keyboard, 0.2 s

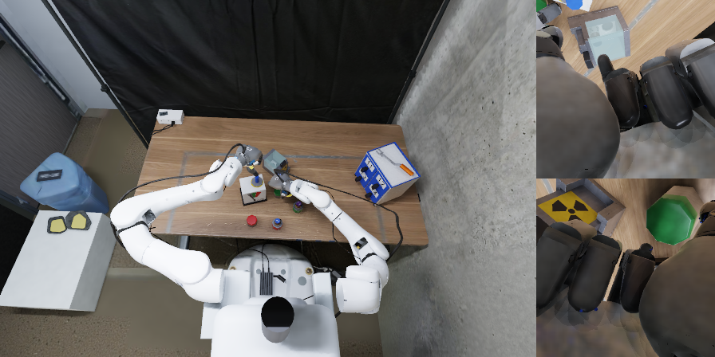R 71 1258 607, 25 95 18, 56 0 -83, 61, tips -66 -130 229, -61 -203 229, -27 -140 130, -8 -146 122, 9 -152 116. L -39 1063 618, 0 100 -1, 11 1 99, 42, tips -63 146 219, -63 198 219, -28 152 127, -8 157 118, 9 162 111. Camera 1314, 1 88 47, 100 -1 0

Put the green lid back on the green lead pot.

R> f7 w4 z3 L> z2
